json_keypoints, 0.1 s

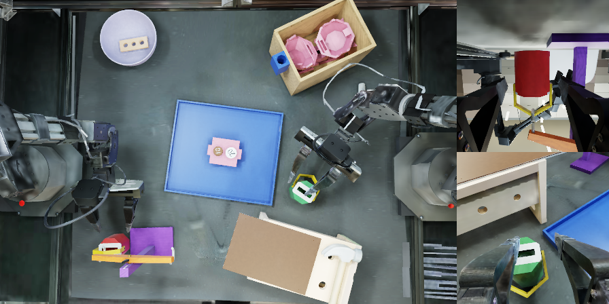R -21 -140 90, -75 56 -34, 62 78 -8, 38. L -121 277 61, -95 -1 -30, 1 -100 0, 60. Camera 0 -8 853, 7 3 -100, 1 -100 -3
{"right": {"points": [69.6, -207.1, 131.1, -38.8, -162.3, 92.4, -2.9, -117.2, 87.5]}, "left": {"points": [-7.0, 277.8, 97.2, -121.0, 237.0, 60.7, -121.7, 316.7, 60.8]}}

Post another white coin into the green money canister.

{"right": {"points": [69.8, -184.5, 153.2, -30.7, -139.0, 97.6, 8.9, -96.0, 92.1]}, "left": {"points": [10.7, 278.1, 111.7, -103.1, 237.2, 74.5, -103.6, 317.4, 74.5]}}
